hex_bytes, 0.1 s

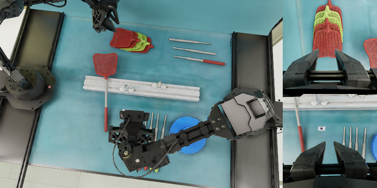R -22 772 117, 0 79 61, 100 5 -6, 19. L -100 799 548, 55 82 -15, -23 -2 -97, 34. Camera 897, 1 96 29, 100 -1 0

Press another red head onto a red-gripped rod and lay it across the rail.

7948778067E37F780CB418008008008008008006E9
